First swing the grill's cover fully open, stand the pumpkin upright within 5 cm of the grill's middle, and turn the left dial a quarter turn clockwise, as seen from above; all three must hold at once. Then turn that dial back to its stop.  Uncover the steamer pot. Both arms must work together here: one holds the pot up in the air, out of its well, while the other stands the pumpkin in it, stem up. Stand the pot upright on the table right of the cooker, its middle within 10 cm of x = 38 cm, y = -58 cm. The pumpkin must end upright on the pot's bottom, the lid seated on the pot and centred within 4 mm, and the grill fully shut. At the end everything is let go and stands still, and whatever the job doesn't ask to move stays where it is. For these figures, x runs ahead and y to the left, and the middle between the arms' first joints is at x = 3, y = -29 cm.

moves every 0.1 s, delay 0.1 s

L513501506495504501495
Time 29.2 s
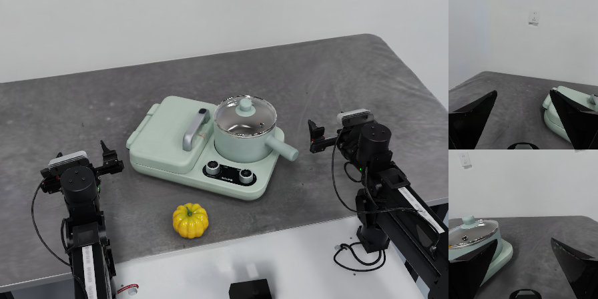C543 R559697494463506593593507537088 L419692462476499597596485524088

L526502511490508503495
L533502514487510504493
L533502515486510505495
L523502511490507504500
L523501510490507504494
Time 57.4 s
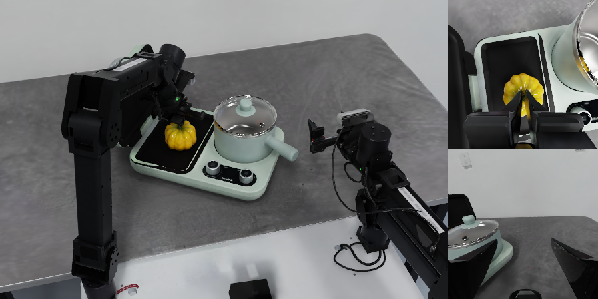C543 R559697494463506593593507537088 L470712506518592536588501453003

L501504499499501500527
L500504498499501500519
L500504499
L500504498
L500503498
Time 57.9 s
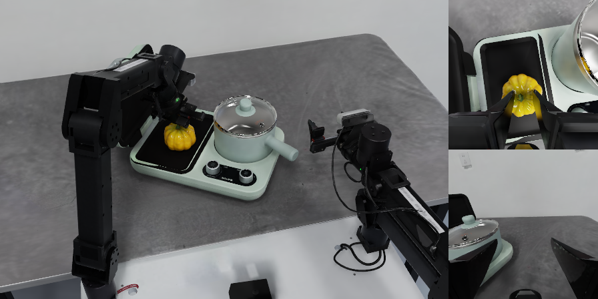C543 R559697494463506593593507537088 L470713506519591536588501452029

L500503498
L499503498
L499503499
L499502499
L499502499
L499502499
L499502499
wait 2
L498486496
L497472492
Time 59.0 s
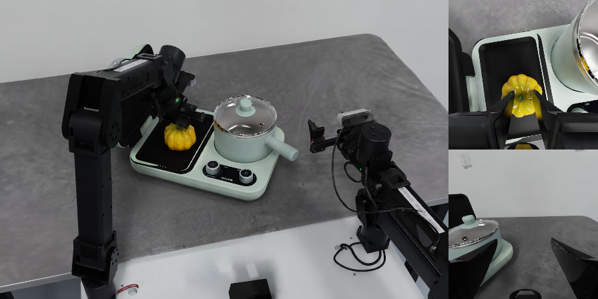C543 R559697494463506593593507537088 L471713505519592535588500452029

L506469488500492501505
L515471486502484502505
L523484478502480502509
L522492474503478501507
L513494484504483500500
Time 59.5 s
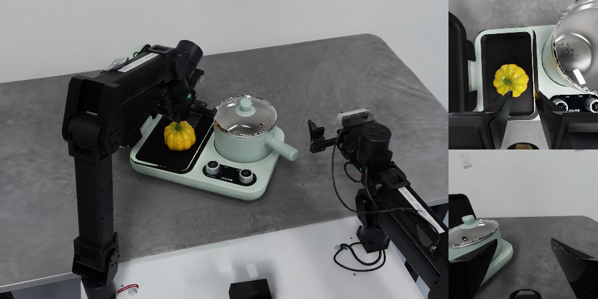C543 R559697494463506593593507537088 L476706496508594534594504466038

L513496483504483498507
L514499479504481497507
L516499480504484497500
L517496482505483497508
L516493484506482497507
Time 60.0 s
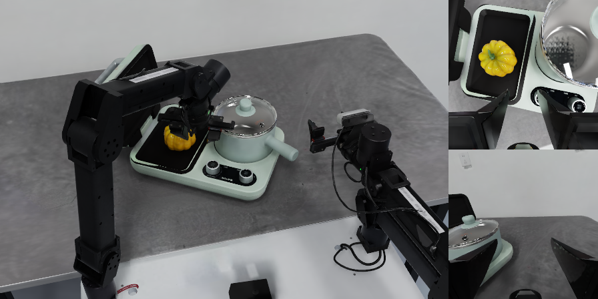C543 R559697494463506593593507537088 L482708485499593537599506488048

L516492484506484497500
L508493492505489498500
L506494494505491498506
L506495494505492498506
L508495493505493498500
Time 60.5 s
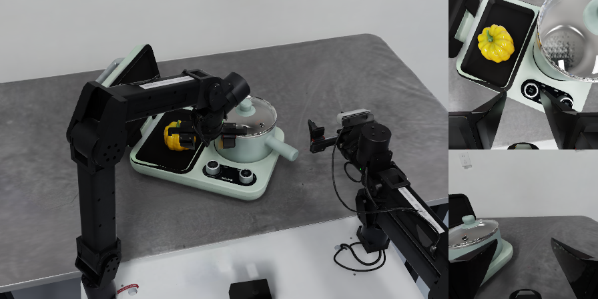C543 R559697494463506593593507537088 L487708478492591540600506505057

L506494495505493498500
L505494497504494498500
L505494497504494498500
L505494497504495498500
L506495497504495498500
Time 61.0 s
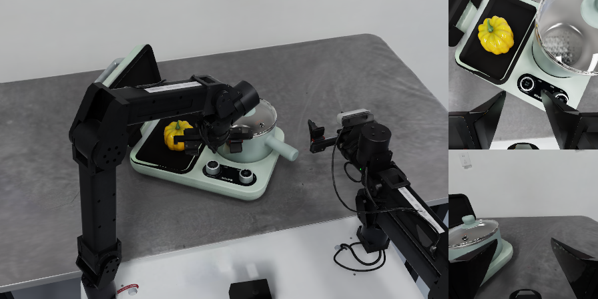C543 R559697494463506593593507537088 L490708474490591541599505513059

L504495498504496498500
L502495500503497498500
L501494503503498499500
L501494503503498499500
L501494503503498499500
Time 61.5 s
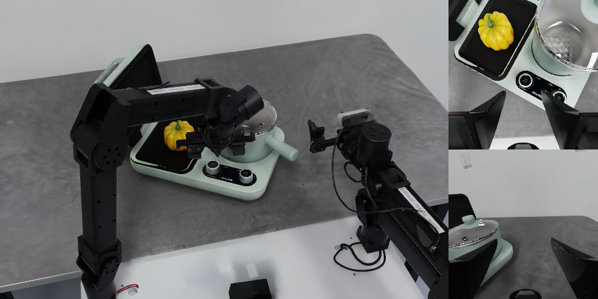C543 R559697494463506593593507537088 L491709472489590542599505516059

L502493504503499498500
L502494503503499499500
L501496502
L501498501
hold
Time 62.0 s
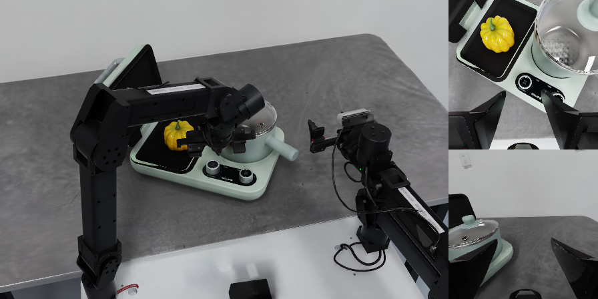C543 R559697494463506593593507537088 L491708473489589544598504517059

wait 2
L500509505
L499520510
L499527512500500499494
L500526510499501500494
L501522508
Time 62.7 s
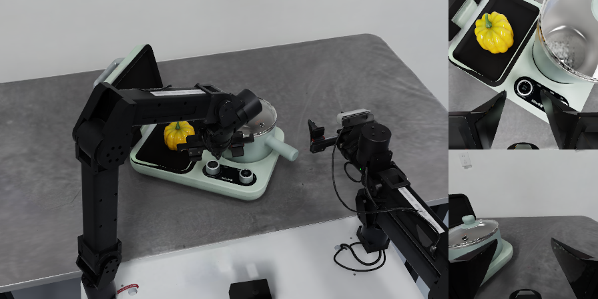C543 R559697494463506593593507537088 L491714476489589545598503519055

L501516504
L501514501
L501513500
L501514499
L501513499
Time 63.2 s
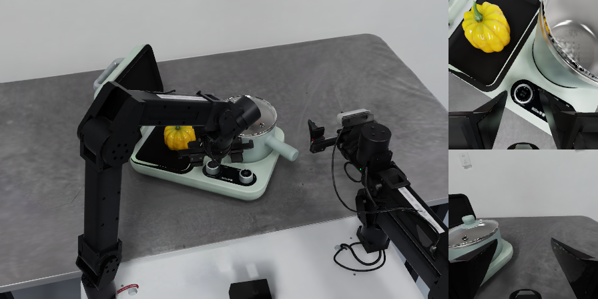C543 R559697494463506593593507537088 L491720478489589545598502518053

L501509499
L500508499
L500509499
L500508498499501500460
L500506498499501500460
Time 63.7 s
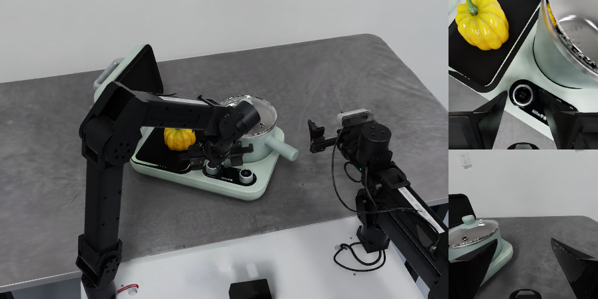C543 R559697494463506593593507537088 L491723478489588545598502518046

L500504499499501500461
L501503499499501499467
L501503499499501499467
L501503499499501499467
L501503499498508499490
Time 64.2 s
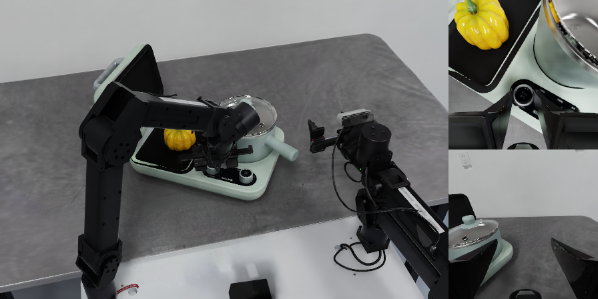C543 R559697494463506593593507537088 L491723478489588546598502518033

L502503499498515499490
L502503499498520500490
L502503498498523499490
L502503499499524499490
L503503498499524500490
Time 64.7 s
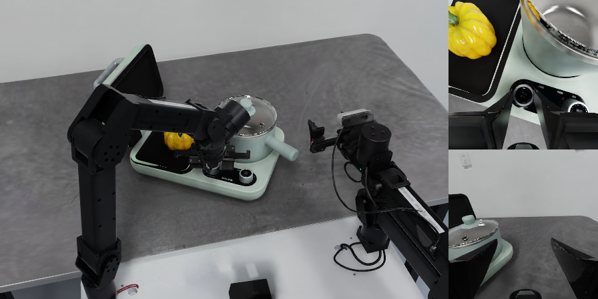C543 R559697494463506593593507537088 L491723478502588547600502492033

L503503498498524500490
L502503498498524499490
L502503498498524499490
L503503498498524499490
L503503497498524499490
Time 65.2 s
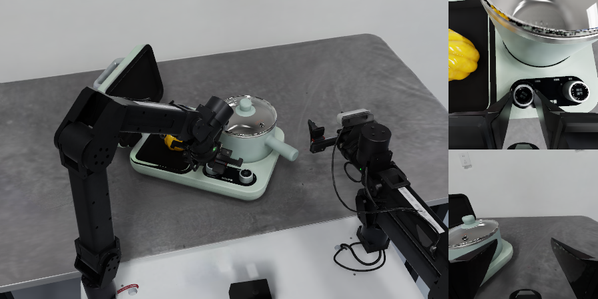C543 R559697494463506593593507537088 L491723478518589542591502458033

L504503497499524499490
L504503497499524499490
L503503498499524499490
L503503498499525499490
L503503498498524499490
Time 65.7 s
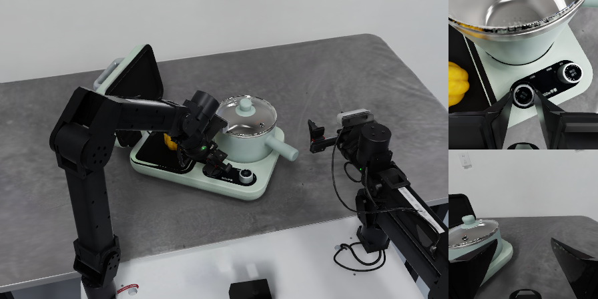C543 R559697494463506593593507537088 L491723478533589531567501426033

L503503498498524499490
L503503497499524499490
L503502497499524499490
L503502497499524499490
L503503497499524499490
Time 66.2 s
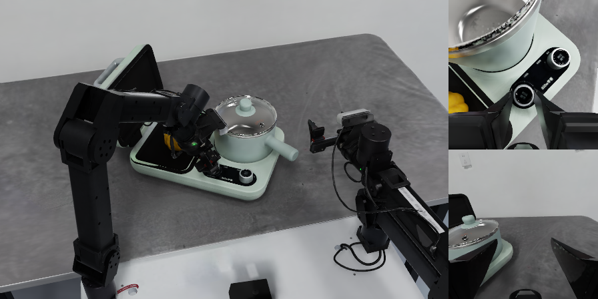C543 R559697494463506593593507537088 L491723478542589516536500407033

L503502497499523499490
L503502497499515499490
L503502497499507498490
L503502498498502498490
L503502498
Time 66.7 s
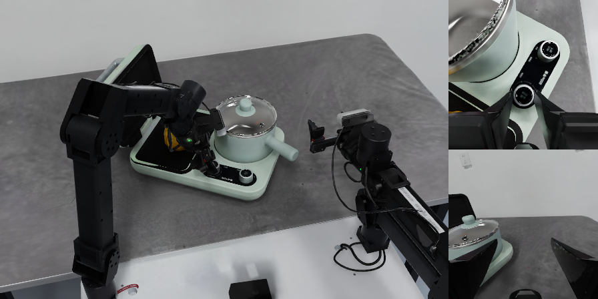C543 R559697494463506593593507537088 L491723478544589508518500402033

L503502497
L503502498
L503502498
L503502498
L503502498
L503502498
L503502498
L503502498
L503502498
L503502498499494499490
L503502498499487499490
L502502499499481499490
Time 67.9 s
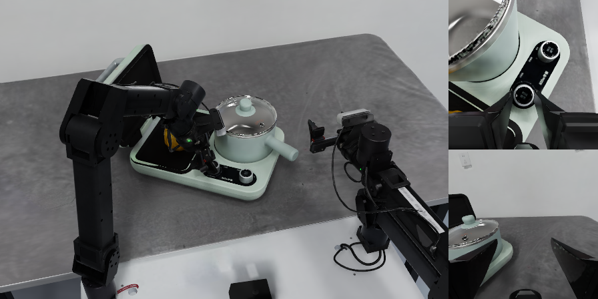C543 R559697494463506593593507537088 L491723478544589510522499403033

L502502499499479499490
L502502499499478500490
L502502499499478500490
L502502499499478500490
L502502499499478500490
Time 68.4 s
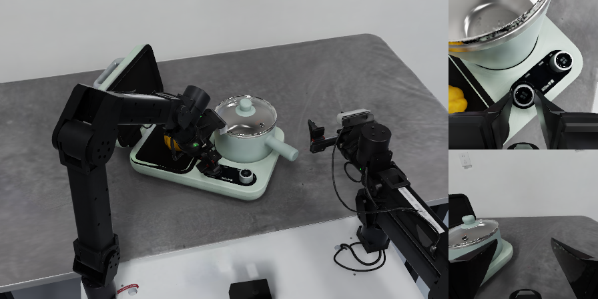C543 R559697494463506593593507537088 L491723478539589524553499415033

L502502499499478500490
L502502499500478500490
L502502499500478500490
L501502499500478500490
L501502499500479500490
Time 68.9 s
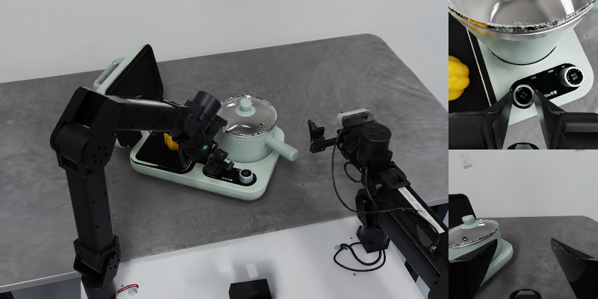C543 R559697494463506593593507537088 L491723478527589536580500439033

L501502499500479500490
L501502499500478500490
L501502499500478501490
L501502499500479501490
L501502499500479501490
